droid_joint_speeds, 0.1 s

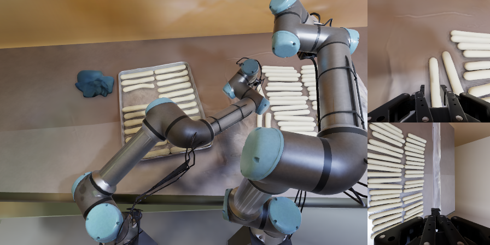R joints 74 -90 85 -100 -135 -200, 499 -515 469, -3 -73 -68, -2 -68 73, 2. L joints 37 -24 37 -130 -78 -221, 736 -359 72, 43 -23 -87, -20 -97 16, 33. Camera -162 19 1040, 56 0 -83, -4 -100 -3

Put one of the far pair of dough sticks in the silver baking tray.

[0.00, 0.00, 0.00, 0.00, 0.00, 0.00, 1.00, -0.01, 0.03, -0.05, 0.04, 0.02, -0.03, 0.62]
